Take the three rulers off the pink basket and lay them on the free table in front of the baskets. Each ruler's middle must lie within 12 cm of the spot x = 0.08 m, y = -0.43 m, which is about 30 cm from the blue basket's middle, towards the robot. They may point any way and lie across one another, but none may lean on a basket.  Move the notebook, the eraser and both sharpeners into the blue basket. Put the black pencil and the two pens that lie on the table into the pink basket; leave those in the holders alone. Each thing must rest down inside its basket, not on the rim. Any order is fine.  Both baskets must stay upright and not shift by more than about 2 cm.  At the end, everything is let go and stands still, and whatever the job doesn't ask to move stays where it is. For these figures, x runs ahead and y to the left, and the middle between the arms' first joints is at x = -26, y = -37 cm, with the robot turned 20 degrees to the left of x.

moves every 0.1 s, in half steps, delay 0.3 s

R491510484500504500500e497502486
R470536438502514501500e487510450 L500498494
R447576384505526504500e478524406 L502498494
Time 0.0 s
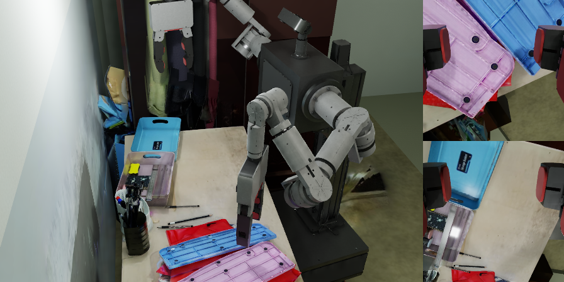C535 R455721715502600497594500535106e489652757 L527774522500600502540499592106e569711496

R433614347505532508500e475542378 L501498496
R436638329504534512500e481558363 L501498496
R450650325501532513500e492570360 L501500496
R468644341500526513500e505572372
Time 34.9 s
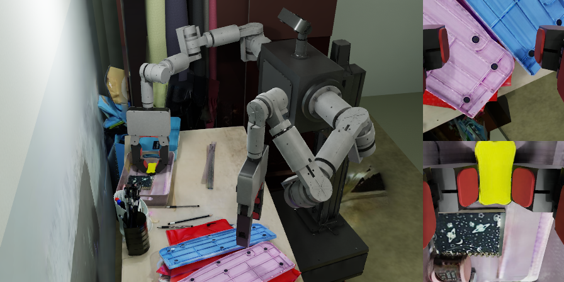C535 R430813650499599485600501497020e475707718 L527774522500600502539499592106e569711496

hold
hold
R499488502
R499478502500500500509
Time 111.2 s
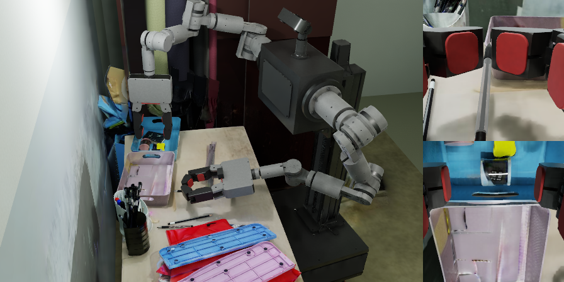C535 R432786677499600500600501496106e473683732 L464793595402519495496505600002e635782574

hold
hold
hold
L496500500e496502499
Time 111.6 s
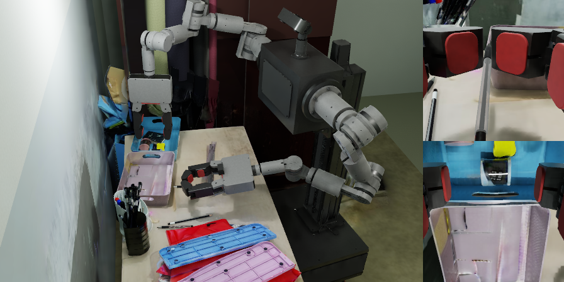C535 R432786677499600500600501496106e473683732 L465788596402518495496505600002e635782575

L485500499504500501499e482506496
L470498500506500500499e467510492
L457496501507500498499e446514490
L445496503508500496499e431514485
L436496510510502497499e417512482
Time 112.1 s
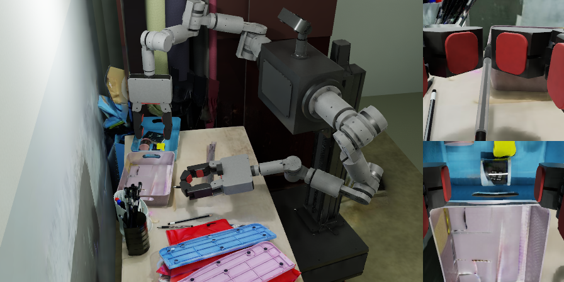C535 R432786677499600500600501496106e473683732 L462788595402518495496503600002e633783574

L430496516510504495499e407508480
L424494525509506493499e397502478
L422490533507508492499e387494477
L421490539504508489499e383484475
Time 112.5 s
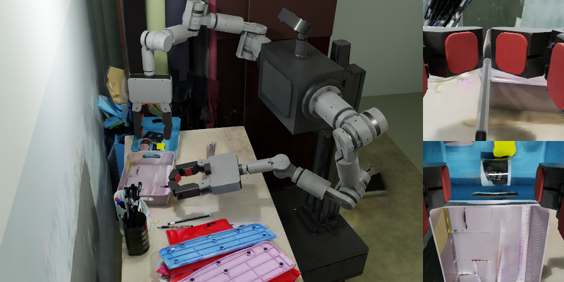C535 R432786677499600500600501496106e473683732 L450788596402521497497497600002e617785571

L427488545502510488499e381474477
L434486550500514487499e386464474
L443488549497514486499e389456478
L452486548493514485499e394446480
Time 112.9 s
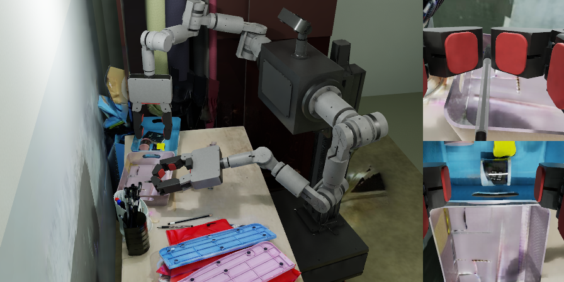C535 R432786677499600500600501496106e473683732 L434787604404528504502493600002e594783566

L461484547491514484499e400440482
L471484543490512486499e412438484
L480486535490512488499e424438486
L488488527488512487499e437440487
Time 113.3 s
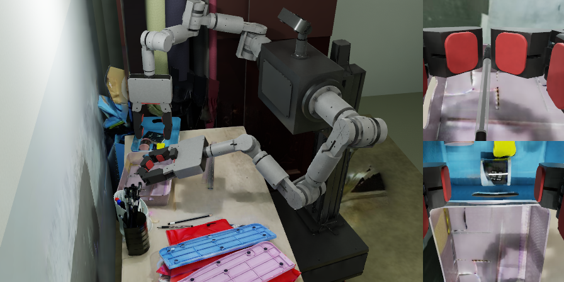C535 R432786677499600500600501496106e473683732 L423785614409539513512495599002e571773561

L495490519490510488499e447446493
L499490515491506490499e460456493
L500492511494504493499e472466496
L500494506e486482497
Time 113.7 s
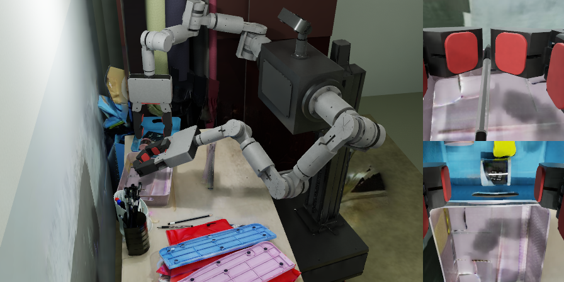C535 R432786677499600500600501496106e473683732 L419782622415550517521502598002e555760559

Le494494498
hold
hold
hold
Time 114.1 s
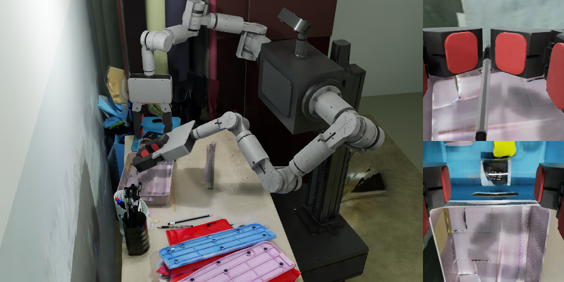C535 R432786677499600500600501496106e473683732 L419781623417553518523504597002e550755558

hold
L500512500
L500522500
L500526500
L500526500e521524518
L500526500e523528524
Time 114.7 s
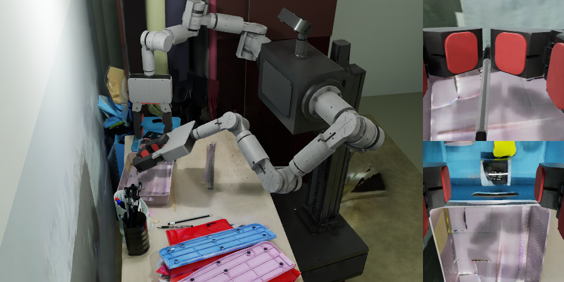C535 R432786677499600500600501496106e473683732 L419782624417553518523505597002e551755558

L500526500
L501524503
L500526500
L500526500
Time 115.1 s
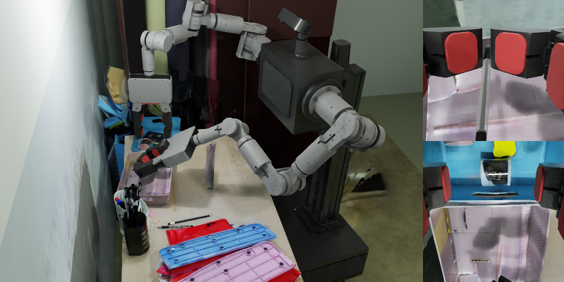C535 R432786677499600500600501496106e473683732 L419788623417553517523505597002e554760560

L500526500e519518518
L500526500e520520520
L500526500
L500524500
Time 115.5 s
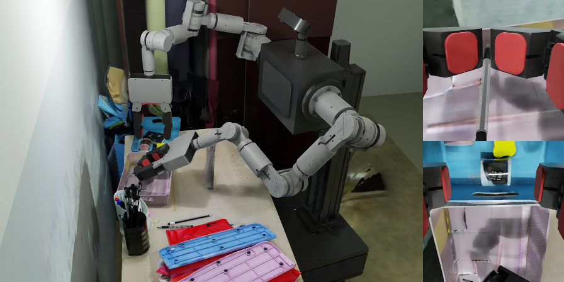C535 R432786677499600500600501496106e473683732 L419793624417553517523505597002e556762561

L500526500
L500526500
L502526501
L500524500e514512514
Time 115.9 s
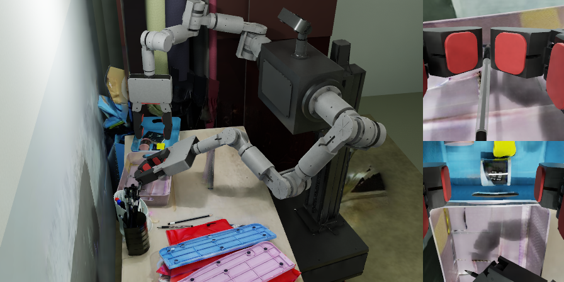C535 R432786677499600500600501496106e473683732 L419799624417553518524505597002e560765563

L500526500e516512515
L500516500498500499540
L500502500498502499540
L500498500500502500540
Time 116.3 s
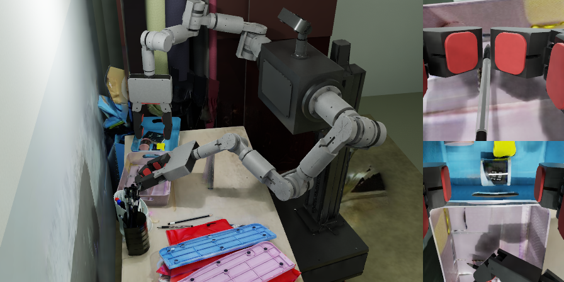C535 R432786677499600500600501496106e473683732 L419805623417553517523505597002e562767563

L500500500500500500540
L500498500500500500540e505504510
L500498500500500500530e505504510
L500490500500500500540
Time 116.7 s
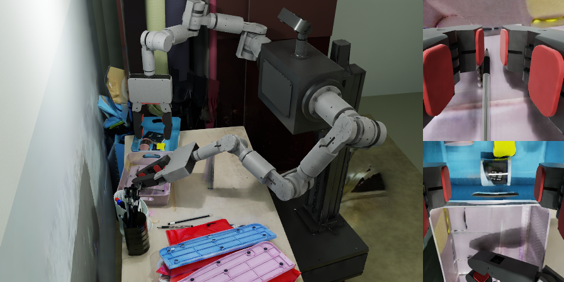C535 R432786677499600500600501496106e473683732 L419806623417554517524505597061e563768564

L500480500500500500505
L500476500
L500478500
L500478500
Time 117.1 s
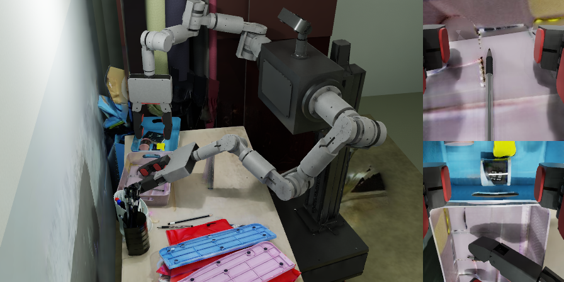C535 R432786677499600500600501496106e473683732 L419806622417554517524506597106e563768565

L500476500
L500476500
L500478500
L500474500
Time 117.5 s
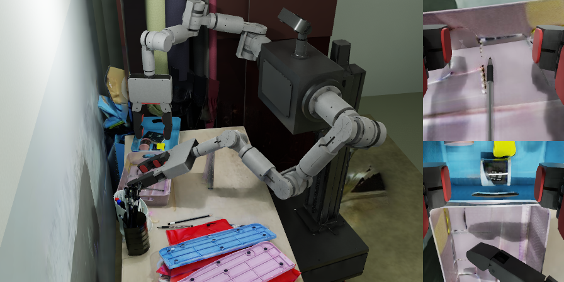C535 R432786677499600500600501496106e473683732 L419800622417554517523505597106e561766565

L500472500
L500472500
L500474500
L500474500
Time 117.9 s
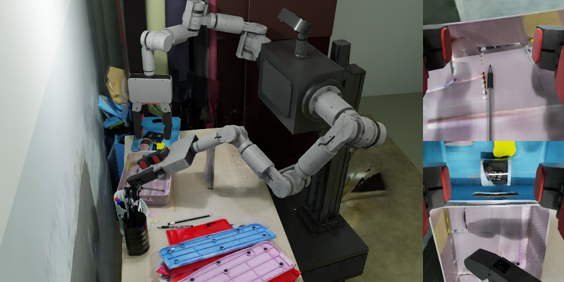C535 R432786677499600500600501496106e473683732 L419796623417554517523505597106e560765565

L500472500e484486492
L500472500e484484492
L499472502
L500484500
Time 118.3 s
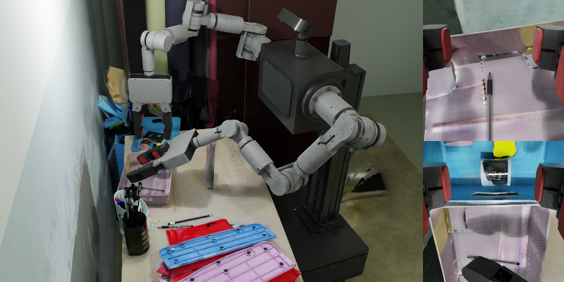C535 R432786677499600500600501496106e473683732 L419790623417554517524506597106e557763565

L500496500
hold
hold
Le505506504
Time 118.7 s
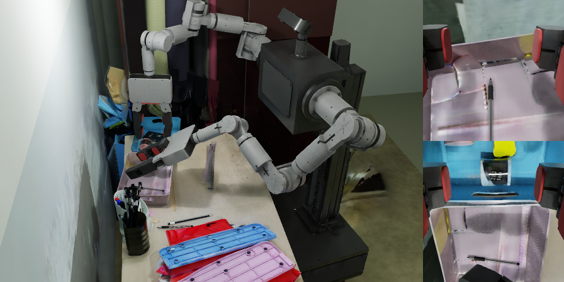C535 R432786677499600500600501496106e473683732 L419786623417554517524506597106e555760564

L504502500503498503500e514516507
L509506499504496506500e529530509
L514508497506494507500e542538514
L522508493509494510500e557548519
L528508487510492512500e573554521
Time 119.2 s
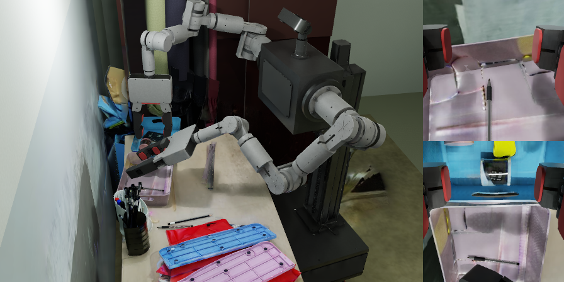C535 R432786677499600500600501496106e473683732 L420785623416552517523505597106e558763565

L536510477508488512500e584554527
L544508469508486512500e592550533
L553506460508486512500e606546536
L563504447507484511500e616540537
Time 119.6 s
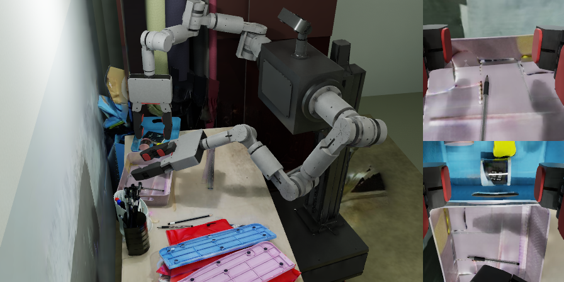C535 R432786677499600500600501496106e473683732 L425787621412544516517500598106e571772569

L571502437505480510505e622530539
L578502429503480510505e628518541
L584504423499480508500e628506540
L588502420498480506500e624494540
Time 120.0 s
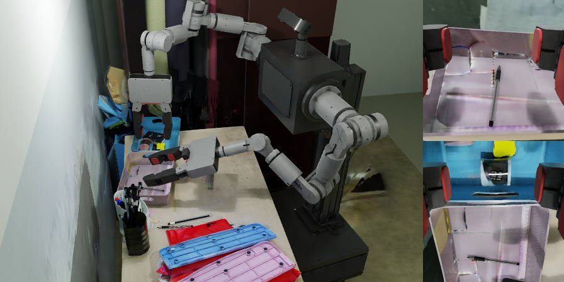C535 R432786677499600500600501496106e473683732 L437787613407535508506495600106e593781577

L590502420494480504500e618484540
L587500422490482503500e610476537
L583498426489484500500e599470533
L576498434490486498500e585466530
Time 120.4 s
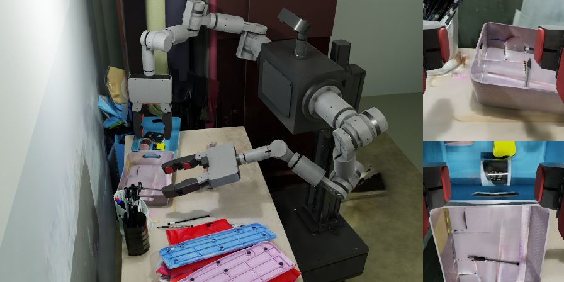C535 R432786677499600500600501496106e473683732 L454786596405529494492495600106e619782585

L568500444490488498500e572466525
L555500456493492497500e557470519
L540500468493494497500e539476515
L523502479494496498500e522486508
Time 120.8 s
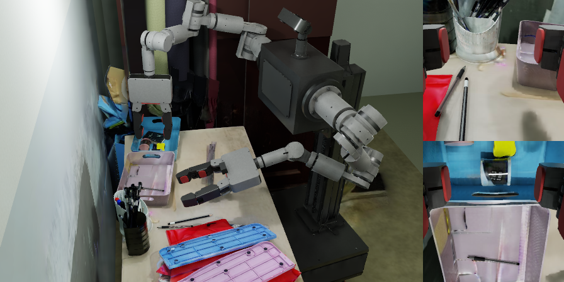C535 R432786677499600500600501496106e473683732 L471785583406528481481501598106e638776591

L511500489e509494504
L504502495
L501502496
L501502496
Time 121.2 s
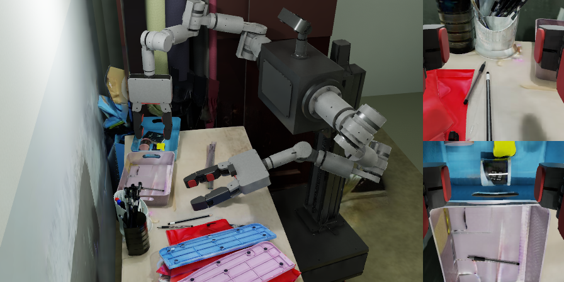C535 R432786677499600500600501496106e473683732 L478785577407528477477504597106e646772593

L502504494
L502502494
L499502497
L500502500
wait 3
L496512499500500500460
L494522498500498500460
L494524500500498500475
L494524500500500500485e485522465
L493526497500500500515e484524458
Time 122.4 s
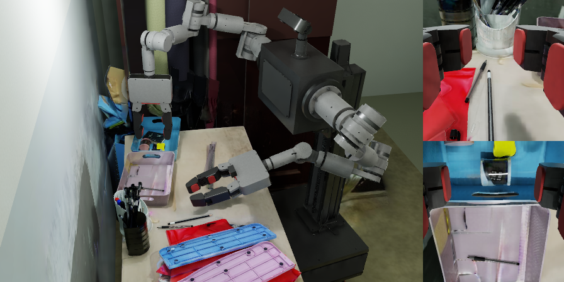C535 R432786677499600500600501496106e473683732 L478786576407528476477505597055e646773592

L493526497
L494526500
L494524500500498500515
L494524500500498500511e483514477
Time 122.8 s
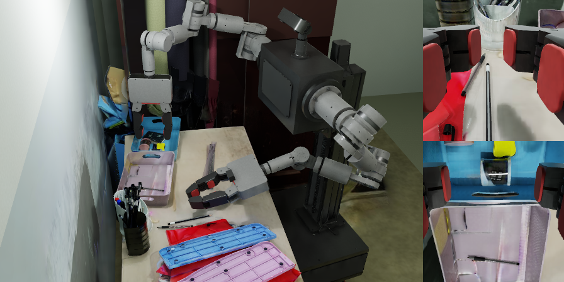C535 R432786677499600500600501496106e473683732 L476792577407528476477505597027e644776587

L493524497e483516470
L493524497498500499506
L494526500498500499515
L494524500500500500511
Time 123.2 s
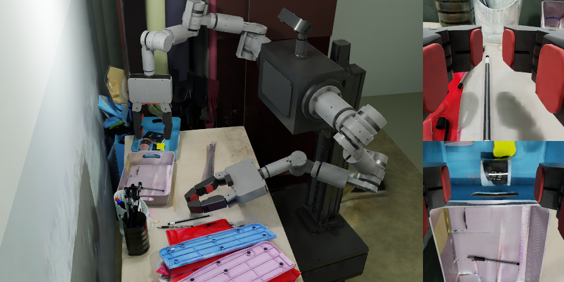C535 R432786677499600500600501496106e473683732 L475797577407528475476505597026e642778584

L493524497
L494526498500500500506e484510479
L496526500500498500514e485510477
L496524499500498500505
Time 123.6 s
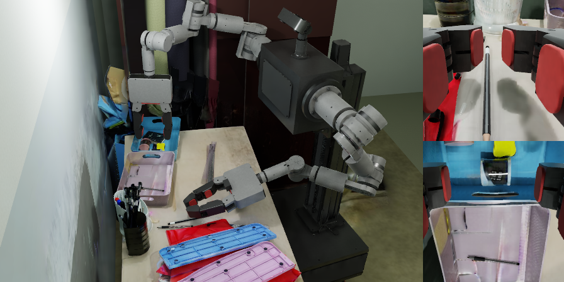C535 R432786677499600500600501496106e473683732 L473804576407529475475505597013e640779581

L498524499
L499518502500500500508
L500512500500500500521
L501510498
